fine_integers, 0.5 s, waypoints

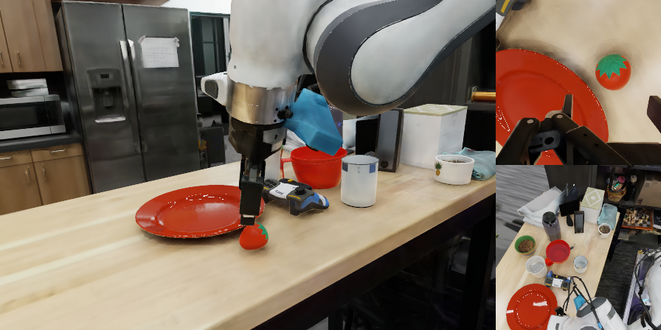R 426 347 80, 33 -9 -94, -74 59 -32, 75. Camera 22 621 288, 79 -54 -28, -58 -82 -5
42551,34684,7982,-12702,25600,-3369,7544

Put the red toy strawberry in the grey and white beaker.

42609,34376,7849,-12630,25461,-3534,7568
